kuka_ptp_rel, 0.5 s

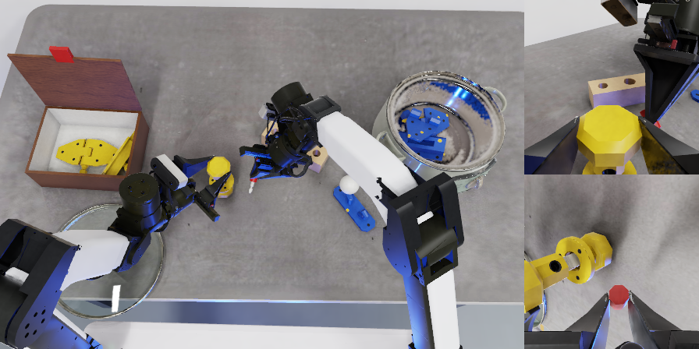R joints 31 126 104 -55 -31 24, 363 10 76, -12 53 -84, 13 -83 -54, 14. L joints -22 98 28 56 22 7, 362 86 111, 68 -69 -25, -71 -70 0, 44. Camera 2 1 882, 41 0 -91, 1 -100 1

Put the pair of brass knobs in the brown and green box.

R: PTP_REL {A1 -4.12, A2 4.16, A3 1.30, A4 6.63, A5 -12.25, A6 15.89}
R: GRIP(0.0)
L: GRIP(0.0)
